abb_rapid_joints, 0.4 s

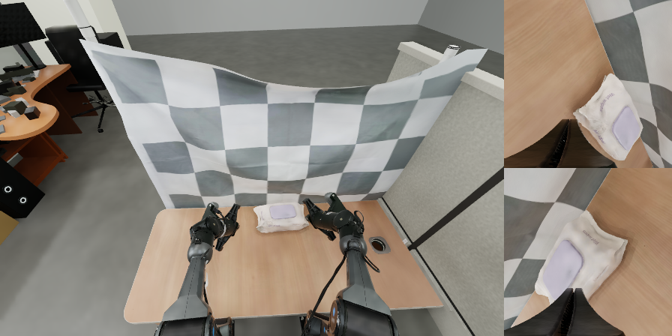R joints -20 78 -52 35 46 12, 326 -178 168, 58 25 -77, -58 -54 -61, 0. L joints 1 74 -49 -29 44 -38, 310 102 154, 49 -32 -81, 69 -42 59, 0. Camera -83 31 857, 71 0 -71, -3 -100 -3
T_ROB_R: MoveAbsJ [-19.9,78.0,-51.8,34.8,46.0,12.1], vmax, fine, tool0;
T_ROB_R: g_MoveTo 0.0;
T_ROB_L: MoveAbsJ [1.1,74.1,-49.1,-28.8,43.7,-38.4], vmax, fine, tool0;
T_ROB_L: g_MoveTo 0.0;

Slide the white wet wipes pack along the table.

T_ROB_R: MoveAbsJ [-28.7,105.2,-70.6,42.6,56.0,22.0], vmax, fine, tool0;
T_ROB_L: MoveAbsJ [2.1,100.9,-67.3,-40.0,53.9,-54.6], vmax, fine, tool0;
